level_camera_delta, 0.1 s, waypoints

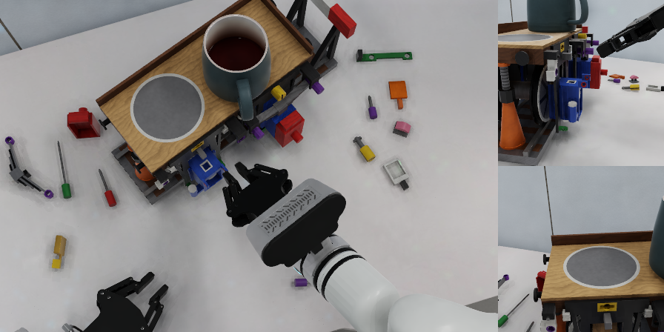R -16 789 233, -52 53 67, 79 1 61, 13. L -128 880 103, 61 33 72, 76 0 -65, 20. Camera 922, 0 96 30, 100 0 0

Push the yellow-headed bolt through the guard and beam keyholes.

R589530504485508489499 L500501501500500500499
